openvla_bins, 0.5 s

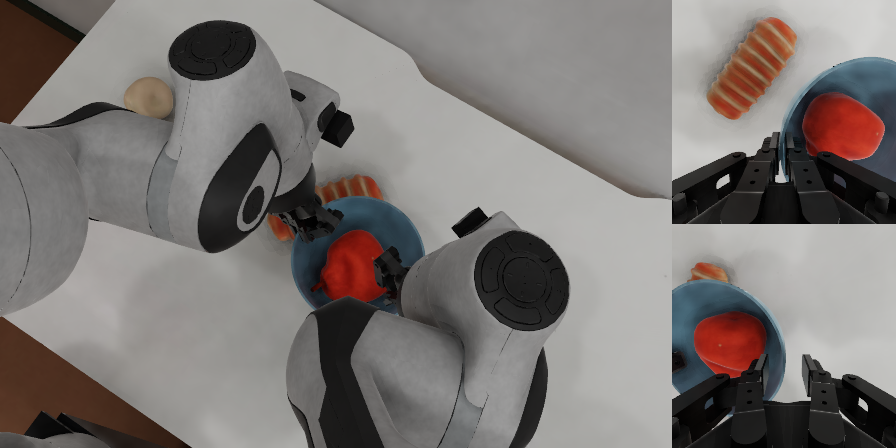R 75 92 873, -16 17 97, 64 77 -3, 31. L -37 4 924, 18 43 89, 82 43 -38, 5. Camera 1010, 0 -32 -95

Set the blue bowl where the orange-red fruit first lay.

127 130 137 128 127 128 0 128 128 128 128 128 128 1
